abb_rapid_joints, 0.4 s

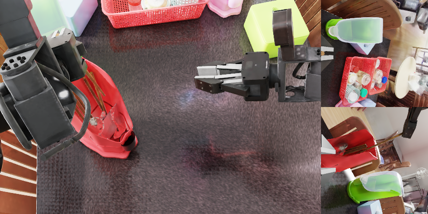R joints 6 -52 7 -121 -61 27 20, 429 -156 277, 55 78 -29, 71 -62 -32, 22. L joints -54 36 -42 -112 110 44 68, 543 59 402, 75 -28 -60, -22 -96 17, 7. Camera 179 69 888, 35 -18 -92, -46 -89 0
T_ROB_R: MoveAbsJ [6.4,-52.0,7.1,-121.1,-60.6,27.0,19.9], vmax, fine, tool0;
T_ROB_R: g_MoveTo 22.3;
T_ROB_L: MoveAbsJ [-54.5,35.6,-42.4,-112.1,110.0,43.9,68.4], vmax, fine, tool0;
T_ROB_L: g_MoveTo 6.6;

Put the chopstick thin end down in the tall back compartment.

T_ROB_R: MoveAbsJ [2.1,-54.3,10.9,-121.7,-54.0,28.0,21.5], vmax, fine, tool0;
T_ROB_R: g_MoveTo 23.5;
T_ROB_L: MoveAbsJ [-57.0,32.5,-46.3,-109.8,107.9,46.3,71.1], vmax, fine, tool0;
T_ROB_L: g_MoveTo 0.0;
